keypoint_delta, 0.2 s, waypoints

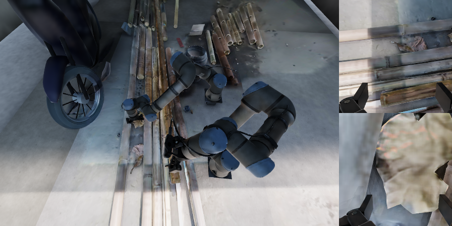R -292 1124 557, 0 100 0, 95 0 30, 87. L -6 665 154, -48 88 5, 8 -1 100, 88. Camera 1191, 0 86 51, 100 0 0

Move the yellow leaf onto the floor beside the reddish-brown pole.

R499510501501501500501500500
